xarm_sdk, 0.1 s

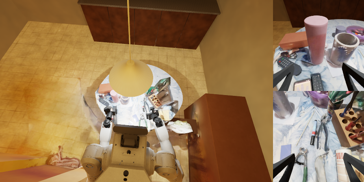R 437 -170 182, 65 29 -70, 39 -92 -2, 89. L 455 246 211, 94 -1 -34, -1 -100 0, 89. Camera 59 -26 1480, 43 2 -90, 8 -100 2
right.set_servo_cartesian([437.1, -170.5, 182.5, -178.6, -45.6, 21.7])
right.set_gripper_position(845)
left.set_servo_cartesian([455.0, 245.7, 210.6, 179.5, -69.9, -0.2])
left.set_gripper_position(844)

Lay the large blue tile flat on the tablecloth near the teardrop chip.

right.set_servo_cartesian([428.3, -133.4, 150.7, -180.6, -35.0, 27.7])
right.set_gripper_position(842)
left.set_gripper_position(843)
